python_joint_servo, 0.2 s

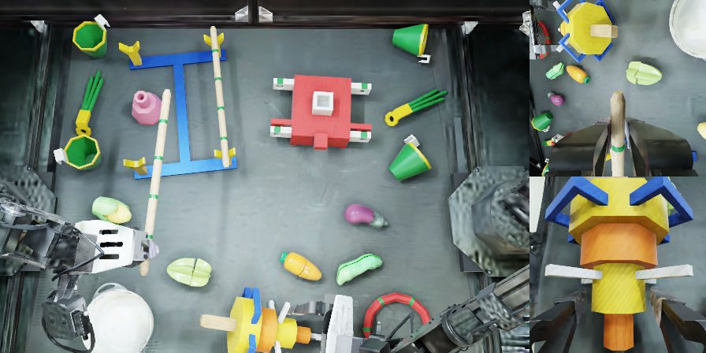R joints 42 15 34 -82 34 -59, -198 -62 45, 10 72 -69, 99 -14 0, 61. L joints -20 -23 34 10 52 69, -76 147 206, -3 -48 -88, 5 88 -48, 9. Camera -151 -21 908, 26 0 -97, 0 -100 0
right.servo_j([0.726, 0.266, 0.602, -1.429, 0.598, -1.037])
right.gripper.move(0.061)
left.servo_j([-0.342, -0.408, 0.593, 0.176, 0.914, 1.199])
left.gripper.move(0.009)

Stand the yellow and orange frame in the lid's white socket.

right.servo_j([0.724, 0.266, 0.602, -1.436, 0.597, -1.018])
left.gripper.move(0.000)
